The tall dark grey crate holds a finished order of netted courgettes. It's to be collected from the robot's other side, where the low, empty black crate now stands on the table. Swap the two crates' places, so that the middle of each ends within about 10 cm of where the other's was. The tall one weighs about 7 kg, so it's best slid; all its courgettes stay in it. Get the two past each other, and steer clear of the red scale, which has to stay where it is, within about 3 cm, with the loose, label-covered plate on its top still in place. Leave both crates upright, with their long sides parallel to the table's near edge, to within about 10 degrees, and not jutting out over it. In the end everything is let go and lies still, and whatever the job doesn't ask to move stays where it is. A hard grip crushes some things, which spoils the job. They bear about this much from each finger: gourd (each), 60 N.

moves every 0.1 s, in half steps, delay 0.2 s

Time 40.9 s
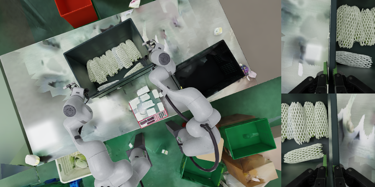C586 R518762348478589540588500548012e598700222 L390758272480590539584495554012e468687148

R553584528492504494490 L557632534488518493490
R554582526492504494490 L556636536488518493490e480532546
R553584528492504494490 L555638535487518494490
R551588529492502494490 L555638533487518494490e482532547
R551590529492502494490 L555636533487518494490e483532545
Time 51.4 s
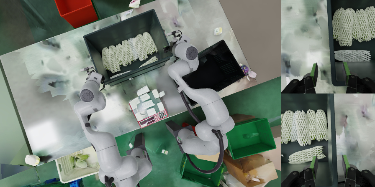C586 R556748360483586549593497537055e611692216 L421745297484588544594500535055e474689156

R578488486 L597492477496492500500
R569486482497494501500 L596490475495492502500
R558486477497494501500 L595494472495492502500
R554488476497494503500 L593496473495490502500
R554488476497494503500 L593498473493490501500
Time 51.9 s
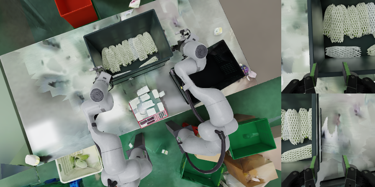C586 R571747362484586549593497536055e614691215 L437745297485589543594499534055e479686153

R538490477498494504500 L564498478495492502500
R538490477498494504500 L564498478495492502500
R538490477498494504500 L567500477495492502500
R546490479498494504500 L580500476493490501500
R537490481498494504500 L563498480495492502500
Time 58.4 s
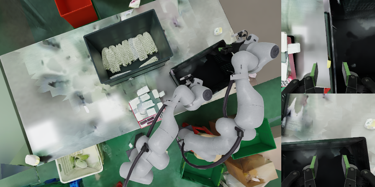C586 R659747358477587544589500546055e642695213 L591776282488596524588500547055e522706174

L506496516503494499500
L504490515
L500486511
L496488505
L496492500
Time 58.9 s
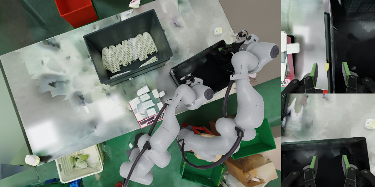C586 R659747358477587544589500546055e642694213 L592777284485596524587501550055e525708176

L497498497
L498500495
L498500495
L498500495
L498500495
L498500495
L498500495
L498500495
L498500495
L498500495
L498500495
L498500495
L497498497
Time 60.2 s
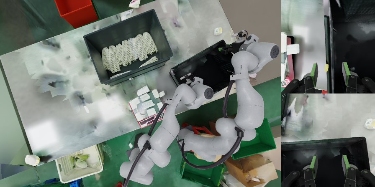C586 R659747357477587544589500546055e642694213 L592776284485596524587501550055e525709176

L499496497
hold
R508506501e501502503
R527520499498502504500e505510509
R554544495497502507500e512520518
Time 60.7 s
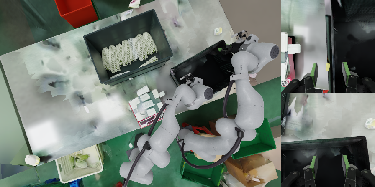C586 R659747357477587544589500546055e642694213 L591776284485596524587501550055e524708175

R584570493495502511500e518532530 L501502503
R607592495495502511500e523546543
R620606500497500512500e526560555
R624612506500498511500e526572566
R622606510501496507500e523582571
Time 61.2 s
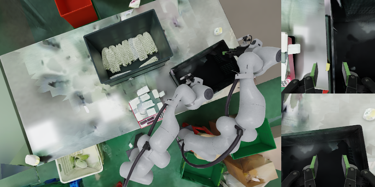C586 R673756352475587542590506542055e643696214 L591776284485596524587501550055e524708175

R618592515504494500500e518586573
R608574519507490494500e512586571
R592554525509488489500e506582566
R575536529508486486500e502576560
R555524533507484484500e498570554
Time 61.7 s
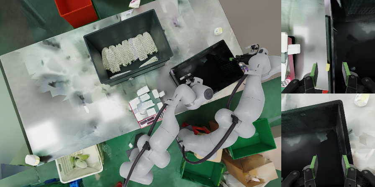C586 R698773346471586543591510541055e647704221 L591776284485596524587501550055e524708175

R537514536507484484500e497562547
R517512536505484485500e497552538
R502512536503486488500e498542530
R492512534501488492500
R488510532501490494500
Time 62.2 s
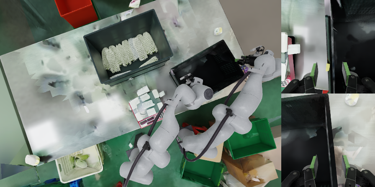C586 R710775346474585546589503545055e647711226 L591776284485596524587501550055e524708175

R488510527501492494500
R488512527501492494500
R491510526501492494500
R493506521500494496500
R498498514
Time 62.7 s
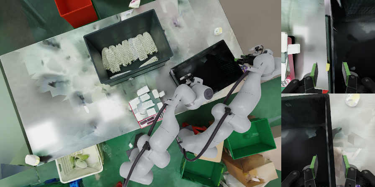C586 R709777348474585545588502547055e647713228 L591776284486596524587501550055e524708175

R504492506
R504490500
R503490497
R502494496
R500498496
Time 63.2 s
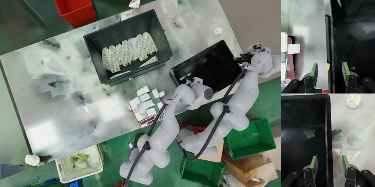C586 R708777351475586544587499550055e647716230 L591776284486596524587501550055e524708175

R500498496
R497498497
R496498498
R494498499
R494498499
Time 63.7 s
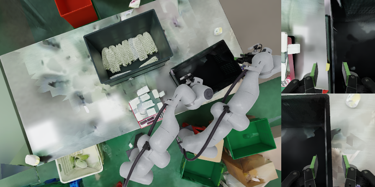C586 R709777350475586544587500549055e647716230 L591776284486596524587501550055e524708175

R495498498
R496498498
R499498497
R499498497
R499498497
R499498497
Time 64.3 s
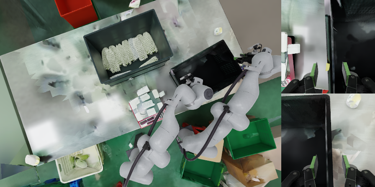C586 R709777351475586545587500549055e647716230 L591776284486596524587500550055e524708175

hold
hold
hold
hold
hold
hold
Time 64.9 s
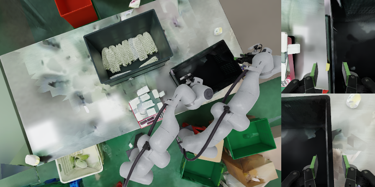C586 R709777350474586545587501549055e647716229 L591776284486596524587501550055e524708175

R498510505 L503510499
R496518509 L504520495
R490544522503500499500 L509546489498500499500
R487568534 L515570480
R485586544504498500500 L518588475496498498500
R486598551507498499500 L517596470496494498500
R494586548507496499500 L513580475496492498500
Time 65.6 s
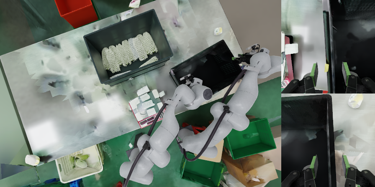C586 R706781352473585545587502549055e647716230 L592781283486596523588501548055e524708176

R500570539506496496500 L509560480498492499500
R507546529504496495500 L506538487500494500500
R510528526505496493500 L504524491503494499500
R512516523505496493460 L503514493503494499460
R512510523507496494460 L501508492502494501460
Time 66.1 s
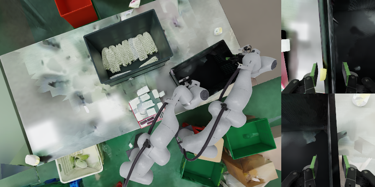C586 R703794356472584545587503549055e647722233 L594794280487597520588501548055e524711177

R513510521506498496460 L499506493502494501460
R513510521504498495463 L499504493502494501463
R504512517503496497478 L506504496503494499479
R496512514501494498485 L511504496503496499483
R496512514501494498485 L511504496503496499483
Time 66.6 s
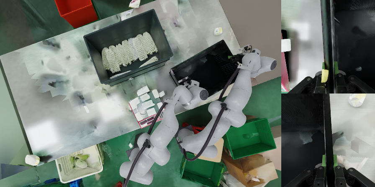C586 R705794357474584547588501547015e647722233 L593795280486597520587502549017e524710177

R496512514501494498485 L511504496503496499483
R496512514501494498490 L511504496503496499490
R496512514501494498490 L511504496503496499490
R496512514501494498490 L511504496503496499490
R496512514501494498490 L511504496503496499490
R496506514 L509498495
R495498511 L507490494
R495478507501496498490 L505470493
R496458500 L501450494503498499490
R494430493501498498490 L495422491503500499490
R493400486503500499490 L491392490
R491374481503502499490 L488370488504504500490
R491360476503506499490 L484358486504506502490
R491358470501506498490 L481358483501508503490
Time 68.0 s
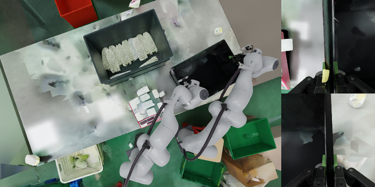C586 R705790356473584547588501548015e647720232 L593789280488597520587501549016e523708176

R491366466499508497490 L480364480501508503490
R487382466499506497490 L478382480499508502490
R484398467499506497490 L477400479498506504490
R484422471499506497490 L478424480498506504490
R484440476499506497490 L481442479
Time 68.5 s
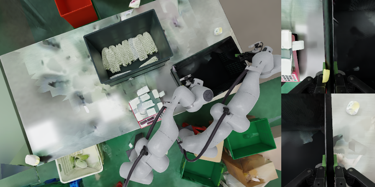C586 R703769352474583549589501546015e644711228 L589768279489597522588499547015e521702172

R490456483498504495490 L488460482
R493466486 L495472482
R495470491 L498478484
R497470492 L500480485
R499468493 L500478485
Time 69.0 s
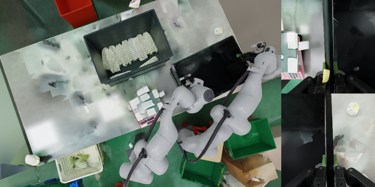C586 R702764350474583548589502545015e642706225 L586762279489597522589500545015e520699170

R498466495 L502478486
R498468495 L501480487
R495474496 L499482487
R495478498 L499484487
R495478498 L499484487
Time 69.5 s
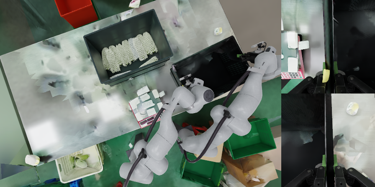C586 R702763349475584548590502544015e641706225 L587762278489597522589500545015e519699170

R496478498 L501484487
R496478498 L501484487
R496478498 L501484487
R493472495 L495478487
R490464493 L491472485
R477450483502504496490 L477458479
R466438474 L461444474501504503490
R446434463 L439440465
R429434453500504496490 L421442456501506503490
R428444455 L422450455503504503490
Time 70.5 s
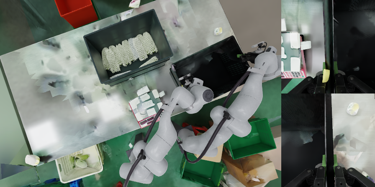C586 R700760347475584548590502544015e639702223 L584758278490597521590500545015e517697168

R421456452500504496490 L414464451503504503490
R420466449 L413474449505504504490
R417474446500504496490 L410482447505506504490
R436478457 L430486456507504505490
R432480455500504496490 L426488454507504505490
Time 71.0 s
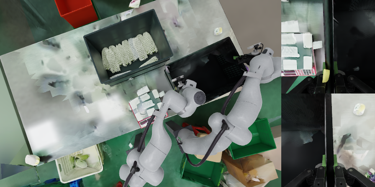C586 R686753341477585547591502542015e630691213 L569752273491598519590500543015e510688159

R431480454500504496490 L423488455507504505490
R423478451498504495490 L415490454507506505490
R437476459500504496490 L429488462508506506490
R433474459500504496490 L425484463508504506490
R430474456501504494490 L422484459508504506490
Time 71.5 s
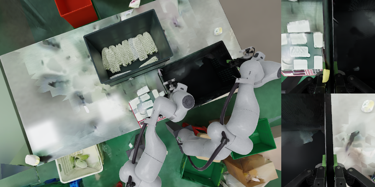C586 R673754334478586545591502541015e625684202 L555752267491598519591500542015e505682148

R422474453501504494490 L415486456508504506490
R437474464502502495490 L428484464508504506490
R431472463502502495490 L425482463510504507490
R429472462502502495490 L422482459508504506490
R422472459502502495490 L414482458508504506490
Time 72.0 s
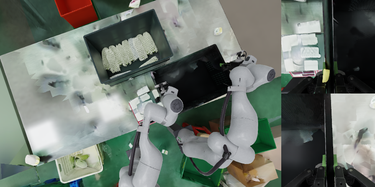C586 R660754326479588543592502539015e623679191 L542752262492598519591500541015e503678138

R435470469504502495490 L430482465508504506490
R433470468504502495490 L427480463510502507490
R430470465502502495490 L426482461508502506490
R423470462502502495490 L416482457508504506490
R437470470504502495490 L432482466508502506490
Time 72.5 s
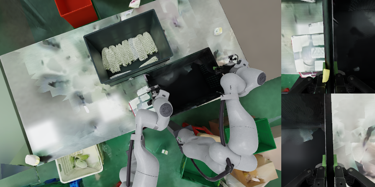C586 R647754320480589541592503539015e623676181 L528752256492598519592500540015e503675128

R434468471504502495490 L428480464510502507490
R433468468505502493490 L427482462510502507490
R423470466503502493490 L419482460509504504490
R438470473505502493490 L434482467508502506490
R435470474504502495490 L430480465508502506490
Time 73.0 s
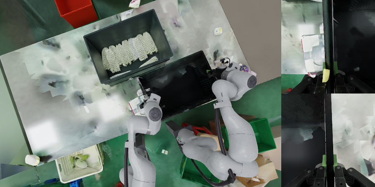C586 R634754313481590539592503538014e624675172 L514752251492598519592500539015e503675120

R434470471504502495490 L429480462510502507490
R425470467502502495490 L421482461508502506490
R441470476504502495490 L436482467508502506490
R437470474504502495490 L432480466508502506490
R435470474503502493490 L430480465510502507490
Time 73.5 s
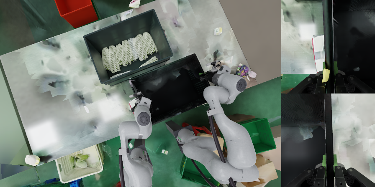C586 R620754307482591537592503538014e624675165 L500752245492598519592500539015e503674113

R425470471503502493490 L423480462508502506490
R442470479505502493490 L438480468510502507490
R439472475502502495490 L434478467510502507490
R437472474502502495490 L432478466510504507490
R428472470502502495490 L423480462508504506490
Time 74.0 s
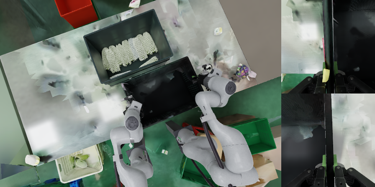C586 R606754301483592536592503538014e623675160 L486752239492598519592500539015e502675108

R442472477502502495490 L438480468508502506490
R440472473502502495490 L436478467508502506490e520508459
R438472473501502494490 L434478467508502506490e521508461
R429472469501504494490 L422478464508502508490
R446472474501504494490 L439478471509502508490
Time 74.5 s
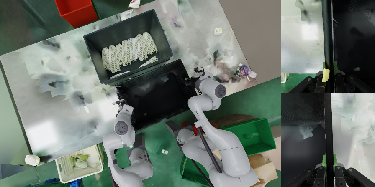C586 R592754296483592535592502538014e622675157 L473753233493598519592499539015e502675104

R442474472501502494490 L435476469509502508490
R440474472501502494490 L433476468509502508490
R429474467501502494490 L422476464509502508490
R444474473501502494490 L436476472509502508490
R440474472502502495490 L432476470508502508490
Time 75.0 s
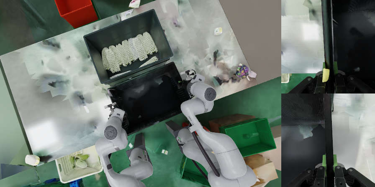C586 R579754290484593533592502538014e620675155 L459753227493598519592499539015e503676102

R439474471502502495490 L430476469507502510490
R429474469504502495490 L420476467507502510490
R445474476504502495490 L435476474507502510490
R441476474504502495490 L431474472506502511490
R438476473504502495490 L429474473506502511490
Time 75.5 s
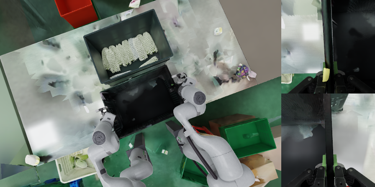C586 R565754284485593533592502538014e619675153 L446753221495598520592497539014e502676101

R428476470504504495490 L417474470506502511490
R440474478504504495490 L432474477505502513490
R435474478504504495490 L427474477503502512490e507500499
R433472479504502495490 L422474479503502512490
R422472479 L411474478503502512490
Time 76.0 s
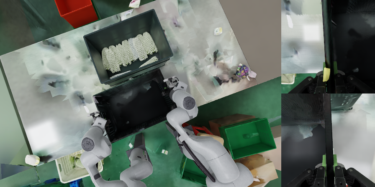C586 R552754278485593532592502538014e617675152 L433753215495598521592496539013e501676100

R436470487 L427474488503502512490
R431470489 L419474491501504512490
R426472489 L414474493501504512490
R414474486 L402474490501504512490
R428476495 L417476496500502511490
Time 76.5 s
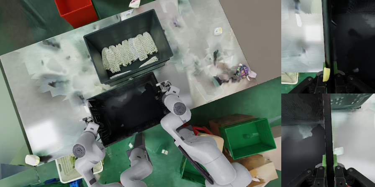C586 R540754271485593533592501538015e616675151 L421753207494597522592496539013e500676100

R421476496 L413478494500502511490
R416478498 L409478493500502511490
R407478494 L399478486500502511490
R421478500 L414478493500502511490
R418478499 L412478492500502509490
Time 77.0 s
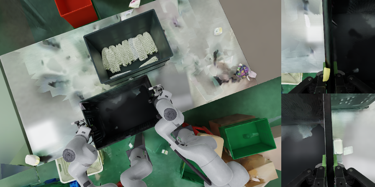C586 R527753265485593534593501538015e613675152 L408753202494597523592497539014e497675103

R416478498 L410478491500504509490
R405476493 L399476486502504510490
R420478498 L414476493502504510490
R417478496 L410476491502502510490
R414480497 L408476490502502510490
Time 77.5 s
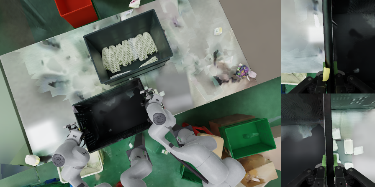C586 R514753259485593535593500538015e610675156 L394753197493597523592497539014e493675107

R405478493 L398476488505502509490
R420480498 L414476493504502511490
R417482496 L410476491504502511490
R413482494 L406474491504502511490
R404480490 L396474487504502511490
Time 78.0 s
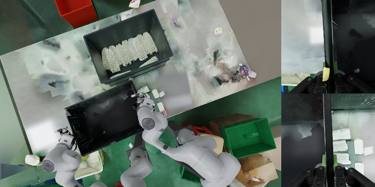C586 R500753254486593535592500538015e606675162 L381753191492597525592497539014e488675112

R417480496 L409474493502502510490
R413484494 L406476491502502510490
R410486496 L404480490503502508490
R401486491 L395482486503502508490
R417486496 L410480491503502508490
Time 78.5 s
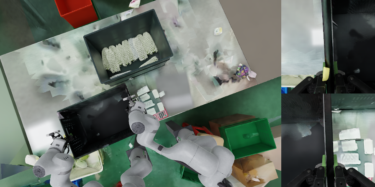C586 R487753248486592535592499538015e601676169 L368753186491596527592498539014e482676118

R412494496496504500490 L406486491503502508490
R409500497496504500490 L403490492503502508490
R402504494496504500490 L396496489503502508490
R418502499496504500490 L412494492501500507490
R414508497496504500490 L407500492501500507490
